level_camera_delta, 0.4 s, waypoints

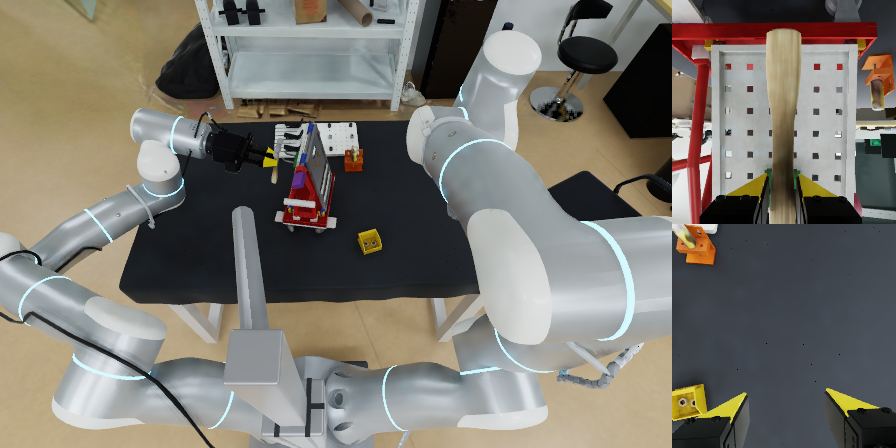R 292 715 632, -3 99 17, 98 0 18, 48. L -162 768 717, 97 19 -15, 15 1 99, 17. Camera 965, 1 84 55, 100 -2 0

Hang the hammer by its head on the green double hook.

R501500501499500501501 L526500494501501503483
